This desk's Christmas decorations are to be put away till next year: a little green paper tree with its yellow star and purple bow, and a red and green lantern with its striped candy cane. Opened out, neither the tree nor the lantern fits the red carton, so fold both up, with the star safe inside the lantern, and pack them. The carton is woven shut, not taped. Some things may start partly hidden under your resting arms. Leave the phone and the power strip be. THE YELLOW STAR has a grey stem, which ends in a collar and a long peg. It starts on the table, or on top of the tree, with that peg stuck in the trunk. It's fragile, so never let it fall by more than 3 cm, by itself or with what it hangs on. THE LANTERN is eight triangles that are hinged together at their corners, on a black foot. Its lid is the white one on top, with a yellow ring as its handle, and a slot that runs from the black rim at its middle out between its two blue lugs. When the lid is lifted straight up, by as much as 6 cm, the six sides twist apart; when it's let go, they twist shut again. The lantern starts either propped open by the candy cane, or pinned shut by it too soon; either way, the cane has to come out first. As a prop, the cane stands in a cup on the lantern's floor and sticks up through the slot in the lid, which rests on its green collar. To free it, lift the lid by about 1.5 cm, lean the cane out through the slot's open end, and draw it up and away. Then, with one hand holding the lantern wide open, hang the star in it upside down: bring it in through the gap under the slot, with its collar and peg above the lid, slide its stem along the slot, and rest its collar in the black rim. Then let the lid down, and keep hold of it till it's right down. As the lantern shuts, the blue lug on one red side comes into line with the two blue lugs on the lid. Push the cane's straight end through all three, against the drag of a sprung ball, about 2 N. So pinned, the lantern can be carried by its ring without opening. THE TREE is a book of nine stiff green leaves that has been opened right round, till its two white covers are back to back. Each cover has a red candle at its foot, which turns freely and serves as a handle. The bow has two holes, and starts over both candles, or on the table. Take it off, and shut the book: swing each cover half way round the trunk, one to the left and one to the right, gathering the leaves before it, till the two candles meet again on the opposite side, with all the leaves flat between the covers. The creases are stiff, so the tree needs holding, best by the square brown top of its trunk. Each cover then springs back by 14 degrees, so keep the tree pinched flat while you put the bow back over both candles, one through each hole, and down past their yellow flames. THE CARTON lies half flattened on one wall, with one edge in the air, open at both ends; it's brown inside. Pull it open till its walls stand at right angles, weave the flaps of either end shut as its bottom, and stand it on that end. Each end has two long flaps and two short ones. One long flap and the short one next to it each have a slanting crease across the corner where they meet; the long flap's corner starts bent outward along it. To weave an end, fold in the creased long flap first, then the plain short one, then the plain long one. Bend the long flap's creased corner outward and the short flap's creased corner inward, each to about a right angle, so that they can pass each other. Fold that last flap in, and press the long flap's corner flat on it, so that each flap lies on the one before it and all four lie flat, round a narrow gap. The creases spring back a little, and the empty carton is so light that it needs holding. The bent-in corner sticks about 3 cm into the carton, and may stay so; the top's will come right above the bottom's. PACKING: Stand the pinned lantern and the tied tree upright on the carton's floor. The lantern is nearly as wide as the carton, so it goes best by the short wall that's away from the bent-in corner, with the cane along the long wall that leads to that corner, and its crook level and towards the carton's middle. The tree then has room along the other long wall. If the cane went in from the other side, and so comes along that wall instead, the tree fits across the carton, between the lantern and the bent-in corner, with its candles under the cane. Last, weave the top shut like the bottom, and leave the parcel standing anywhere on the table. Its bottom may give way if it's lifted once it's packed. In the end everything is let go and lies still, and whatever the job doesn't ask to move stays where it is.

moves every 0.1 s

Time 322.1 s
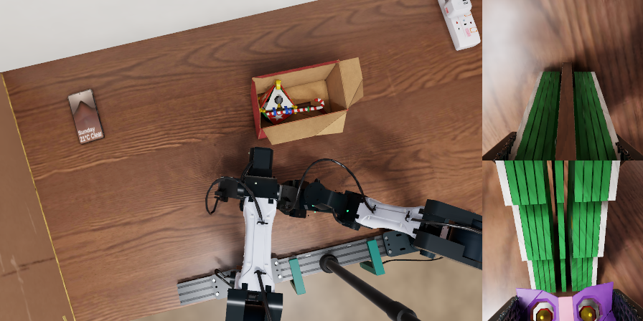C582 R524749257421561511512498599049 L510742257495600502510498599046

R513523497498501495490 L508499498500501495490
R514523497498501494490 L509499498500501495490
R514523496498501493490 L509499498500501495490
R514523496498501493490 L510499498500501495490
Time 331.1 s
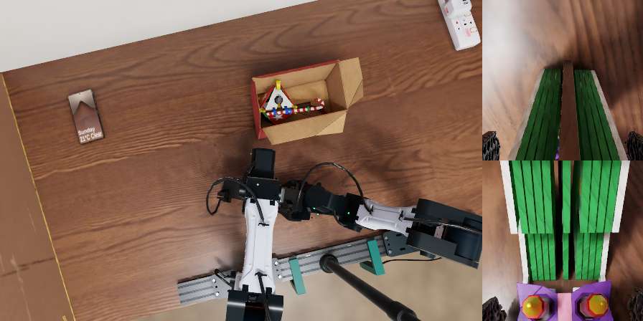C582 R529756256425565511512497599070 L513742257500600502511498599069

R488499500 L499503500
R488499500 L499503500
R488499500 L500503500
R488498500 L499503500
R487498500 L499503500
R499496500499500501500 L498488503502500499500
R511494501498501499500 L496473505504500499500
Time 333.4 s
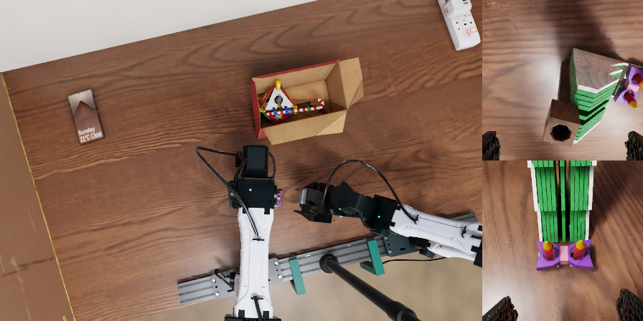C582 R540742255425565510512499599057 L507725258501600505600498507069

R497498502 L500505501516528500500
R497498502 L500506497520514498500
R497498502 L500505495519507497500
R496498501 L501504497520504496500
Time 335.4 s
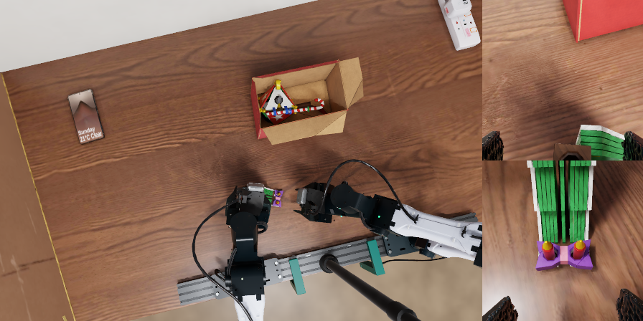C582 R540742255425565510512499599057 L506730261507563578599501490065

R497498501 L504507499498502497500
R497498501 L505506500498502497500
R497498501 L504506500498502497500
R497498501 L504506500498502497500
R497498501 L505506500499502497500
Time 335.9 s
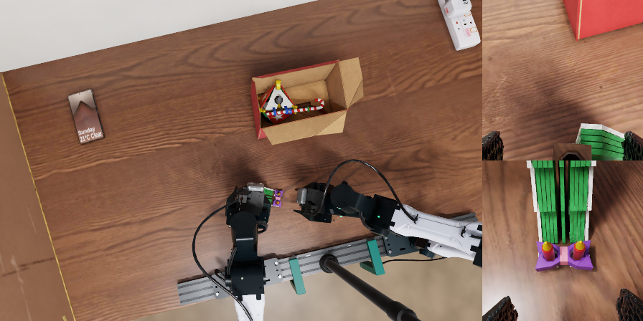C582 R540742255425565510512499599057 L506730261507563577599501490065

R497498501 L505505500499502497500
R497498501 L504506499499502497500
R497498501 L504506499499502497500
R497498501 L505505499499502497500
R497498501 L505505500499502497500
R497497501 L504505500499502497500
R497497501 L504505500499502497500
R497496501 L505505500499502497500
R497496501 L505505500499502497500
R497496501 L504505500499502497500
R497496501 L504505500499502497500
R497496501 L505505500499502497500
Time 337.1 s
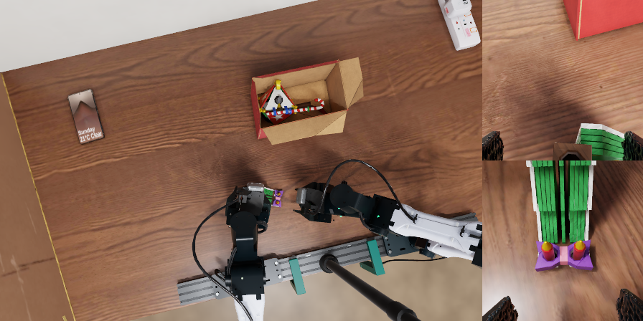C582 R540742255425565510512499599057 L506731261507563577599501490065

R498497501 L505505500499502497500
R499498501 L504505500499502497500
L504505500499502497500
L505505500499502497500
L505505500499502497500
L504505500499502497500
R507494512501506501484 L504505500499502497460
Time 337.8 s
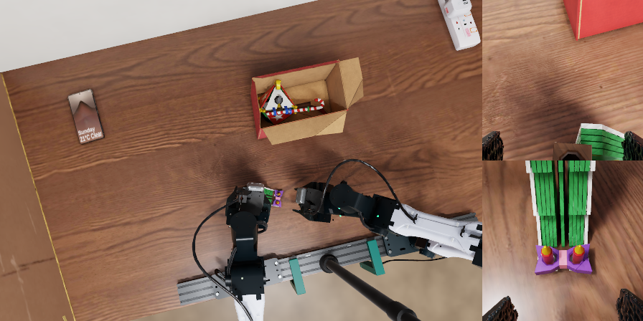C582 R540742255424565510512499599053 L506731261507563577599501490055

R514488525503512503484 L504505500499502497460
R517485530503515503492 L505505500499502497460
R524486531504518503483 L505505500499502497474
R530491531503520502483 L504505499498502498483
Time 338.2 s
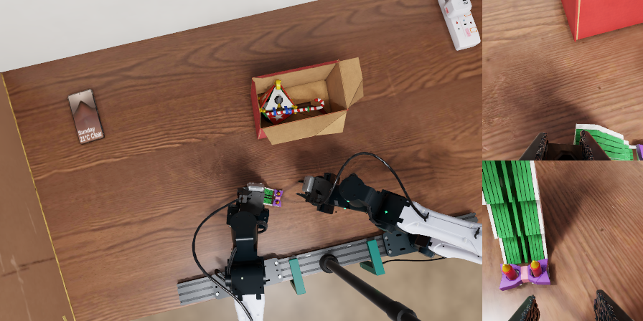C582 R542734265422559523525496597029 L506731261508563578599501490018

R532496529502519501492 L503505499498501498483
R535496529501520501484 L503505499498501498483
R538496528501521502485 L503505499498501498490
R534498522500518501494 L503505499
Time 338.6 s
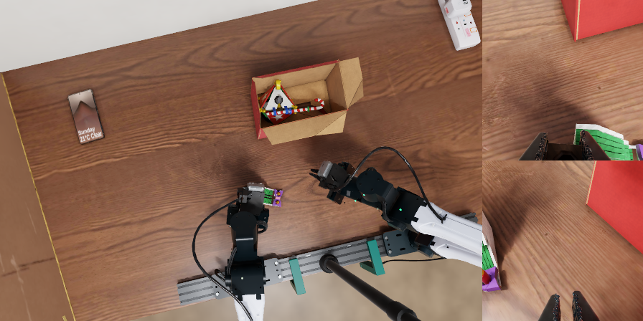C582 R550729275425553539543494590009 L506731261508563578599500489018

R533500519500517501491 L502490501499501497490
R534502518500517501491 L501475503499501496490
R537502519500518502500 L499460506500500496490
R528505512499514501500 L500460509504501497490
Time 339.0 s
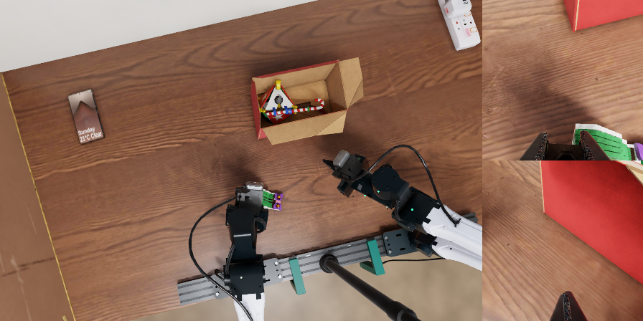C582 R557725282429549552556494583000 L506728260509567574599497490018

R531504513499515501500 L501450512507501499490
R537503516500518502500 L501447509506501499490
R536503515500517502500 L501450510506501499490
R539503515500518503500 L504447512507502500490
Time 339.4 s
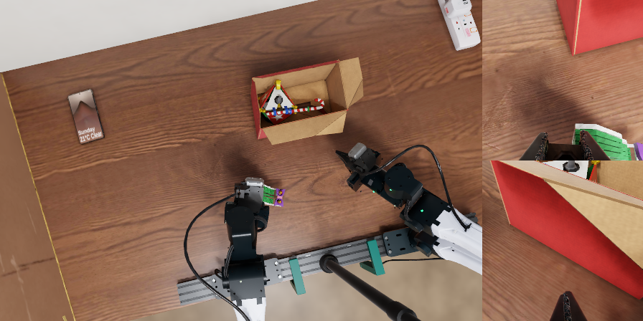C582 R565721287435544562567494574000 L506717262510566575599497490018

R542503515500519503500 L507448511505502501490
R537505512499517503500 L507455511505502501490
R534505509499516503500 L510453514506498501490
R535507507499515504500 L512453515505494501490
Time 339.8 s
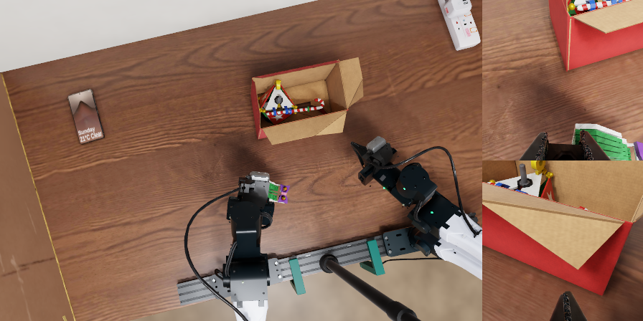C582 R574718292443538573578497563000 L509707265511566574599498487018

R534507506499514504500 L512452516505492500490
R525510502498510502500 L511452519505488500490
R515513499497506500500 L514454521505486499490
R510516497496504499500 L516454523506485499490
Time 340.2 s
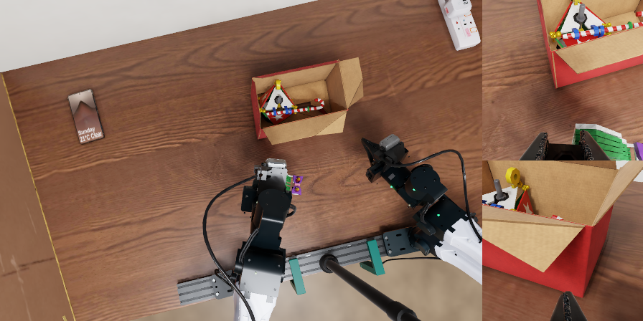C582 R579716294447534578582499557000 L517697271507567574600499491018

R509517497496504498500 L515454523506483499490
R509517497496504498500 L514453522506482499490
R509517497496504498500 L514450524507483498490
R509516497496504498500 L515451525507483498490
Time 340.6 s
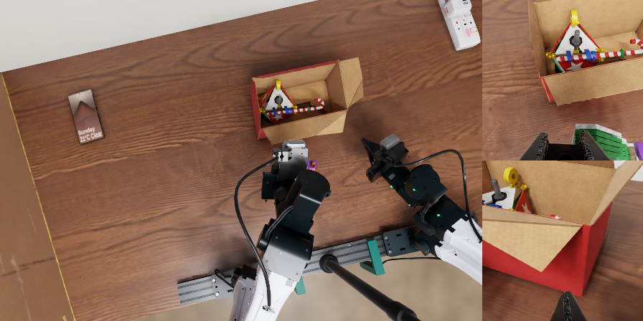C582 R580716294448535578583499556000 L524688278498569573600500502018

R508516497496503498500 L516453525507483498490
R508515497497503498500 L517454524508484498490
R507515497497503499500 L515458528508485497490
R508515497497503499500 L513461532508486498490
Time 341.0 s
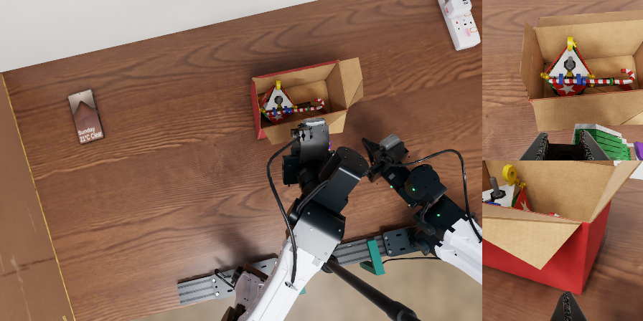C582 R580716294448535578583499556000 L531679287490568572599500514018

R508515497497503498500 L510466530508488498490
R507515497497503498500 L506473533507491498490
R507515497497503499500 L502476536507494497490
R507515497497503499500 L500479541507495496490
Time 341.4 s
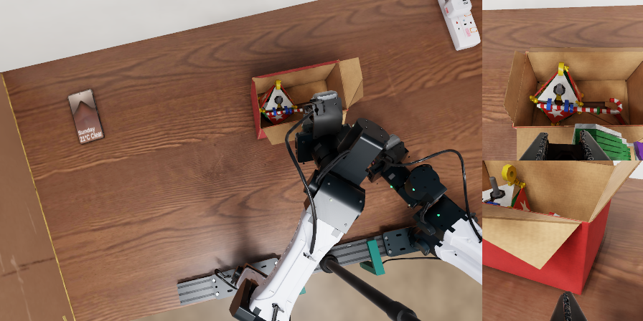C582 R580716294448535578583499556000 L535675298486567573598499520018

R507515497497503498500 L497482532506496497490
R507515497497503498500 L498486533505498498490
R507515497497503498500 L501486537504499499490
R507515497497503498500 L500488540503499500490
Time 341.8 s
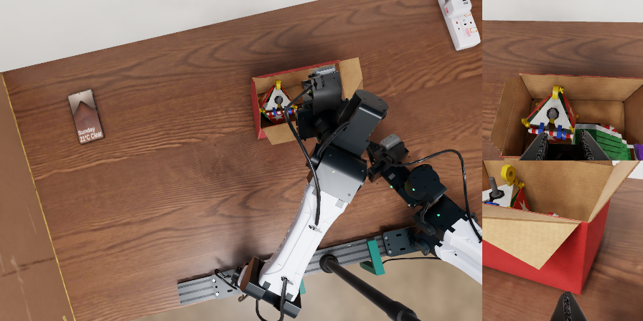C582 R580716294449535578583499555000 L536674310484566574597497524018

R507515497497502499500 L504492540503500501490
R506512497497502499500 L509492539504501501490
R505510497 L511489538505502500490
R504509497 L509493530505501500490
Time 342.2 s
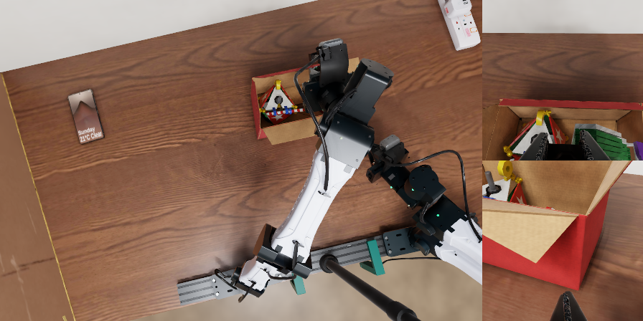C582 R581718294449536578584499555000 L539676322484565574597498523018

R504509497 L505497524505501500490
R504509497 L500503513504500500490
R504509497 L498503507504500500490
R504509497 L494504499
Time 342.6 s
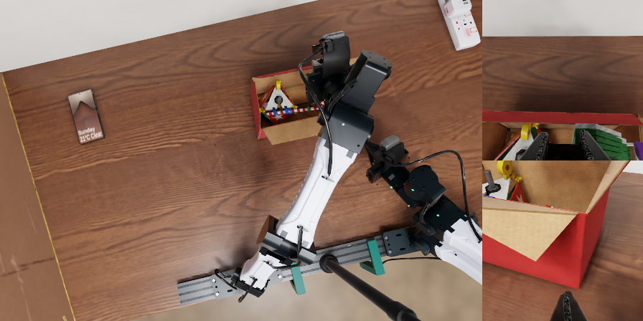C582 R581718294449536578584499555000 L542682329485565575598498522018

R504507498 L493497496
R503504499 L493485497505499499490
R502502500 L493481496506499498490
L493480497506499498490
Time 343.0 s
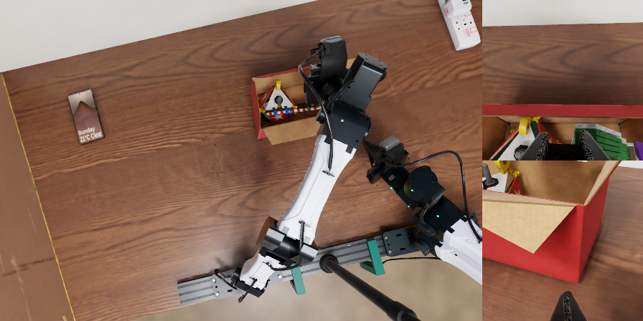C582 R581719294450538578584500554000 L542689330484567572598500522018

R501502500 L494481497506499499490
L494482497505499499490
L493483497505499499490
L494481498506499499490
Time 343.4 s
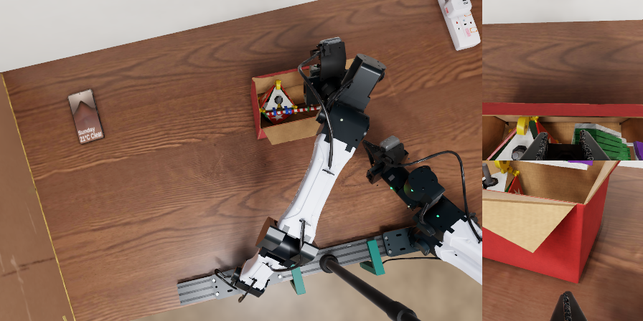C582 R582719293450538578584500554000 L542691330484568572598501522018

L494479497506499499490
L493476496506499498490
L493474496506499498490
L493473496506499498490
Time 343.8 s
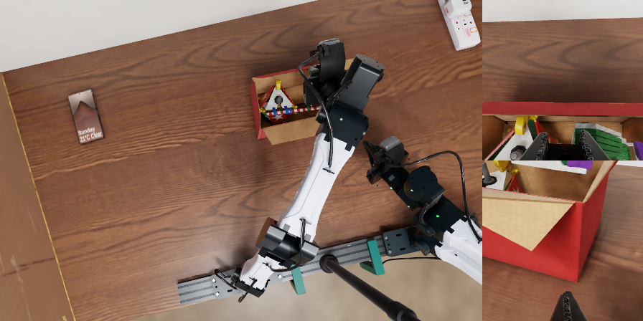C582 R582720293450538578584499554000 L542693330484568572598501522018

L493472496506499498490
L493472496506499498490
L493472496506499498490
L493472496506499498490
L493472496506499498490
L494474496506499498490
L496481498505500499490
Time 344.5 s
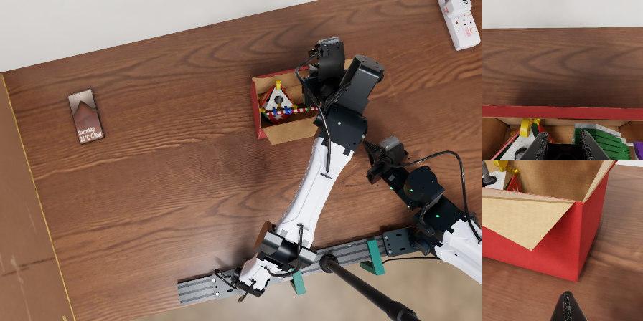C582 R582720293450538578584499554000 L541688329484565574598498522018

L498490500
L500498502
L500502502
L500502502
L500502502
L500502502
L500502502
L500502502
L500503502
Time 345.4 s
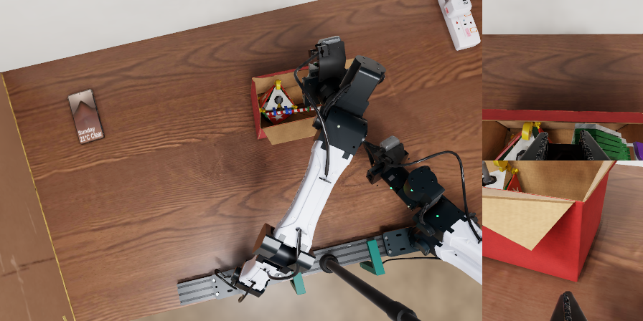C582 R582720293451538578584499554000 L541686329485564575598498522018

L500503502
L499503501
L499504501
L499504501
L499504500
L498510503
L496516506
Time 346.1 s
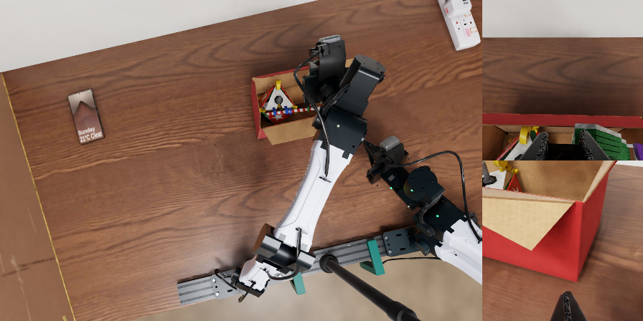C582 R582720293451538578584499554000 L541685330485563576598497521018

L495529508496499502490
L496537510495499502490
L499536512496500502490
L500538512495500502490
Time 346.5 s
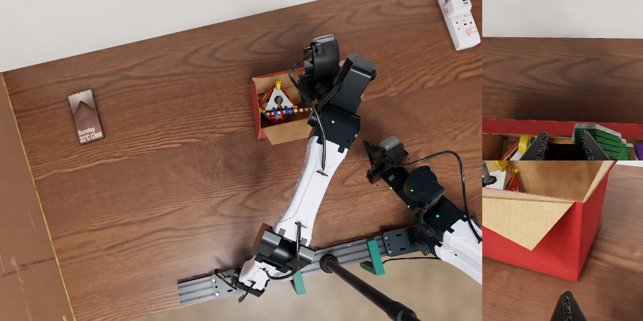C582 R582720293451538578584499554000 L539691333484562577597497523018

L500539512494501502490
L500542514494500502490
L500540511495500501490
L500535507496500501490
